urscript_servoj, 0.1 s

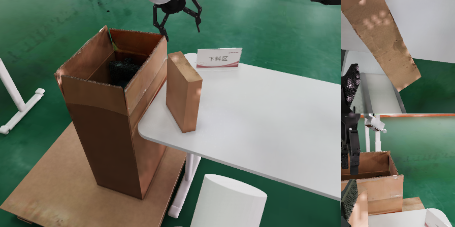R joints 60 -37 -14 73 -43 -85 1, 388 -47 493, 21 97 -11, 98 -20 5, 97. L joints -132 31 90 -79 63 100 -135, 302 254 324, -5 -35 -93, 33 -89 32, 97. Camera -421 16 756, 65 26 -71, 37 -93 0
servoj([1.0541, -0.6435, -0.2429, 1.2673, -0.7514, -1.4868, 0.0238]) # right
rq_move(0) # right
servoj([-2.3072, 0.5364, 1.5774, -1.3837, 1.0955, 1.7493, -2.3548]) # left
rq_move(0) # left

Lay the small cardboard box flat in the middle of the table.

servoj([-2.3581, 0.6171, 1.6968, -1.3941, 1.1066, 1.7233, -2.5229]) # left
